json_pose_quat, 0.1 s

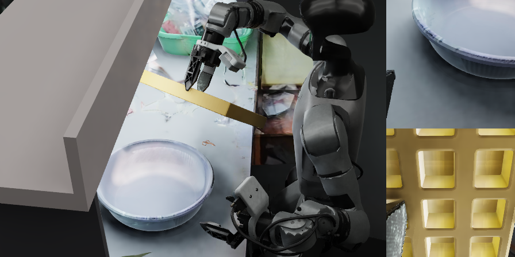R 289 28 260, 18 60 -78, 23 75 62, 54. L 163 284 159, 89 -35 -28, -36 -93 2, 82. Camera -7 999 917, 23 -76 -60, -96 -29 0
{"right": {"position": [0.289, 0.028, 0.260], "rotation": [0.048, 0.139, 0.933, 0.327], "gripper": 0.054}, "left": {"position": [0.163, 0.284, 0.159], "rotation": [0.117, 0.788, -0.141, 0.588], "gripper": 0.082}}

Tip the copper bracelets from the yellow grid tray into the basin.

{"right": {"position": [0.308, 0.077, 0.304], "rotation": [0.094, 0.195, 0.878, 0.427], "gripper": 0.013}, "left": {"position": [0.162, 0.284, 0.159]}}
